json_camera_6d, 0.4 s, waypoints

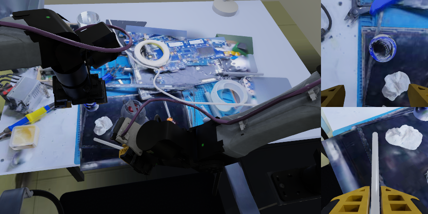R -89 106 565, -76 7 64, 35 -79 50, 7. L -194 -14 573, -14 36 92, 97 -12 20, 61. Camera 572, 9 -54 -84
{"right": {"position": [-0.089, 0.106, 0.565], "rotation": [-0.544, -0.610, -0.577, 0.352, -0.789, 0.503], "gripper": 0.007}, "left": {"position": [-0.194, -0.014, 0.573], "rotation": [-0.188, -0.924, 0.332, 0.971, -0.125, 0.202], "gripper": 0.061}}

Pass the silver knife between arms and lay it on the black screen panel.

{"right": {"position": [-0.073, 0.107, 0.553], "rotation": [-0.529, -0.468, -0.708, 0.022, -0.841, 0.540], "gripper": 0.002}, "left": {"position": [-0.190, -0.023, 0.572], "rotation": [-0.146, -0.944, 0.295, 0.979, -0.094, 0.183], "gripper": 0.062}}
